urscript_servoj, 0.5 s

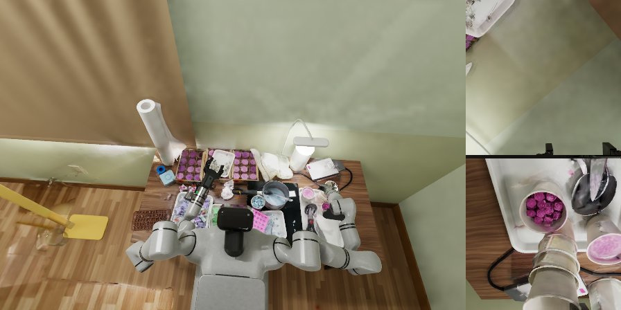R joints -4 75 -91 -103 42 55 199, 397 -464 176, 64 -15 -76, 14 99 -8, 4. L joints 10 -104 138 104 117 -32 85, 410 110 315, 93 -35 14, 17 71 68, 65. Camera -171 5 1347, 53 2 -85, 6 -100 1
servoj([-0.0709, 1.3125, -1.5812, -1.8063, 0.7331, 0.9625, 3.4742]) # right
rq_move(240) # right
servoj([0.1691, -1.8188, 2.4057, 1.8133, 2.0474, -0.5569, 1.4766]) # left
rq_move(4) # left

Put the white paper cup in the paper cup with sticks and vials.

servoj([-0.0726, 1.3249, -1.5876, -1.7958, 0.7216, 0.9509, 3.4694]) # right
rq_move(255) # right
rq_move(0) # left
